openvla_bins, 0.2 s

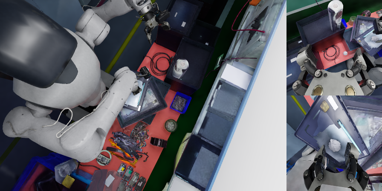R -53 -51 912, 9 7 99, 57 82 -11, 64. L 96 -327 839, 54 75 39, -77 62 -13, 121. Camera 1098, 0 -23 -97

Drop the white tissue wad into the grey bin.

127 129 132 128 127 128 63 128 128 128 128 128 128 255
